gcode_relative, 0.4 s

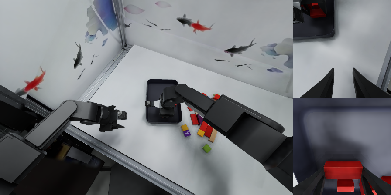R 497 -73 28, 1 1 -100, 100 -2 1, 59. L 405 134 112, 6 -57 -82, -99 4 -10, 32. Base. Camera 218 24 682, 49 0 -87, 0 -100 0

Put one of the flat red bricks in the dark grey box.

T1 G91 G1 X-0.5 Y-0.1 Z-8.8 A0.0 B0.1 C0.0 S53.8
T2 G91 G1 X0.0 Y0.0 Z0.0 A0.0 B0.0 C0.0 S33.6
